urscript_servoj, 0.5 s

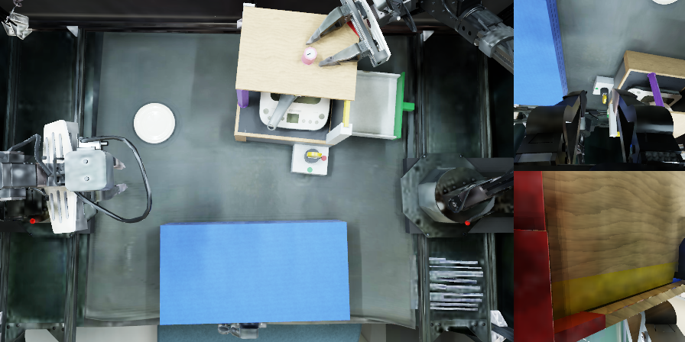R joints -69 15 15 78 86 -119, 272 -125 227, -41 88 -23, -91 -42 2, 40. L joints 5 -38 27 1 71 -2, 28 216 295, 6 -50 -87, 99 12 0, 25. Camera -4 5 848, 8 -2 -100, 0 -100 2
servoj([-1.2010, 0.2626, 0.2642, 1.3577, 1.4982, -2.0698]) # right
rq_move(97) # right
servoj([0.0919, -0.6659, 0.4676, 0.0183, 1.2453, -0.0390]) # left
rq_move(155) # left

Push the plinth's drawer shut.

servoj([-1.4002, -0.0141, 0.4637, 1.2635, 1.5169, -1.9201]) # right
rq_move(115) # right
rq_move(151) # left
